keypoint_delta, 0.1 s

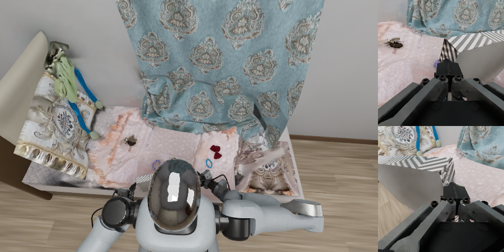R 52 1186 432, -70 30 64, 71 20 68, 0. L -283 1187 356, 33 30 89, 94 -18 -29, 0. Camera 1390, 2 84 54, 100 -3 0

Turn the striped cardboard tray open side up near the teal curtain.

R500505485498493500498493500 L509503488506492499506492501
